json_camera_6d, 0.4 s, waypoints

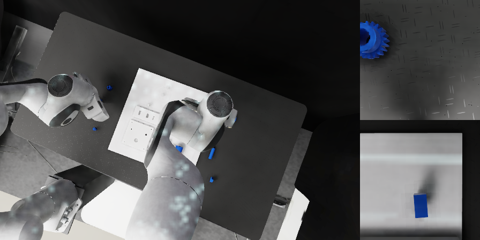R 102 -26 813, 0 5 100, 93 36 -1, 38. L -350 -86 886, 1 5 100, 49 87 -5, 15. Camera 910, 0 -5 -100
{"right": {"position": [0.102, -0.026, 0.813], "rotation": [0.356, -0.933, 0.050, 0.935, 0.355, -0.014], "gripper": 0.038}, "left": {"position": [-0.350, -0.086, 0.886], "rotation": [0.873, -0.488, 0.020, 0.488, 0.871, -0.049], "gripper": 0.015}}

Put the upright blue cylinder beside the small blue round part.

{"right": {"position": [0.110, -0.039, 0.833], "rotation": [0.324, -0.945, 0.051, 0.946, 0.324, -0.014], "gripper": 0.037}, "left": {"position": [-0.351, -0.085, 0.880], "rotation": [0.873, -0.488, 0.021, 0.488, 0.871, -0.049], "gripper": 0.038}}
